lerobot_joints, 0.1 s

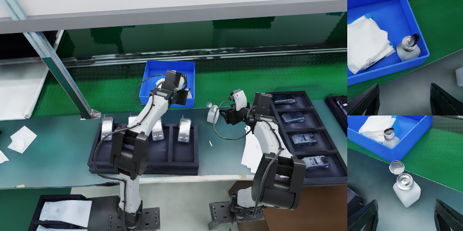R joints -18 83 55 -16 -37 -27, 395 -228 170, 73 41 -55, 45 -89 -6, 64. L joints -25 113 98 -31 0 -1, 494 -17 177, 63 -29 -72, -40 -91 2, 58. Camera -109 39 889, 56 -3 -83, -8 -100 -2
{"right_j1.pos": -17.5, "right_j2.pos": 83.0, "right_j3.pos": 55.4, "right_j4.pos": -16.4, "right_j5.pos": -37.0, "right_j6.pos": -26.5, "right_grip.pos": 65, "left_j1.pos": -25.0, "left_j2.pos": 112.8, "left_j3.pos": 98.0, "left_j4.pos": -31.0, "left_j5.pos": 0.1, "left_j6.pos": -1.2, "left_grip.pos": 60}

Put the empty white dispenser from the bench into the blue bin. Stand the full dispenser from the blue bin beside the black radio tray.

{"right_j1.pos": -17.8, "right_j2.pos": 87.4, "right_j3.pos": 53.6, "right_j4.pos": -9.2, "right_j5.pos": -43.1, "right_j6.pos": -28.8, "right_grip.pos": 64, "left_j1.pos": -25.7, "left_j2.pos": 120.4, "left_j3.pos": 105.1, "left_j4.pos": -28.4, "left_j5.pos": 1.0, "left_j6.pos": -0.2, "left_grip.pos": 60}
